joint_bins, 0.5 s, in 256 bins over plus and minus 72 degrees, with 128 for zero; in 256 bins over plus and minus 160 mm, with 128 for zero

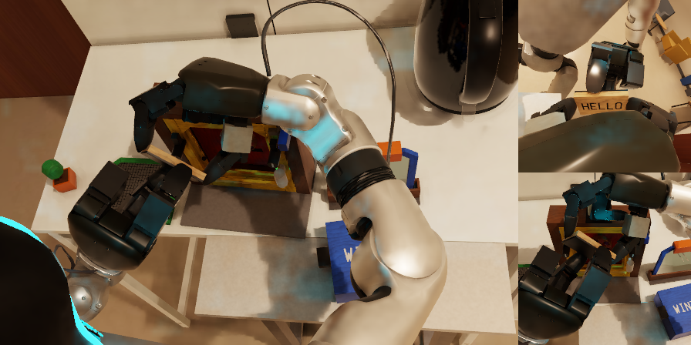R joints -66 -32 54 31 34 -43 34, 256 44 259, -72 48 -50, 10 78 61, 64, tips -32 43 128, -32 117 124, -56 44 54. L joints -8 43 -48 -26 89 35 60, 245 41 248, 91 -42 8, -32 -57 76, 40, tips 8 61 132, 5 108 135, 43 41 59. Camera 22 -196 708, 44 27 -86, 21 -96 -20

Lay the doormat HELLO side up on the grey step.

128 128 128 128 128 128 128 54 128 128 128 128 128 128 128 128 128 128 128 128 128 128 129 127 155 129 122 128 129 132 129 128 128 128
